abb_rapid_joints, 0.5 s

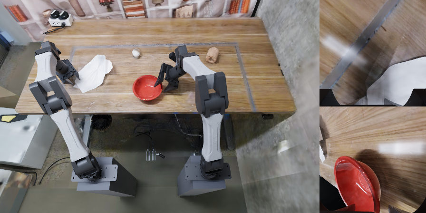R joints 11 126 98 -46 -37 25, 406 -48 59, 10 64 -76, -10 -76 -64, 61. L joints 23 145 133 -61 5 -16, 486 426 25, 30 2 -95, 60 -78 17, 43. Camera -121 -48 858, 46 1 -89, -1 -100 -1
T_ROB_R: MoveAbsJ [11.3,125.9,98.1,-45.6,-37.0,25.1], vmax, fine, tool0;
T_ROB_R: g_MoveTo 61.1;
T_ROB_L: MoveAbsJ [23.1,144.7,132.6,-61.4,5.4,-16.4], vmax, fine, tool0;
T_ROB_L: g_MoveTo 42.9;

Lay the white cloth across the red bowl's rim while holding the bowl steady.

T_ROB_R: MoveAbsJ [11.8,126.5,96.3,-41.4,-36.5,25.5], vmax, fine, tool0;
T_ROB_R: g_MoveTo 60.9;
T_ROB_L: MoveAbsJ [23.2,146.6,131.9,-61.0,5.3,-15.7], vmax, fine, tool0;
T_ROB_L: g_MoveTo 43.0;
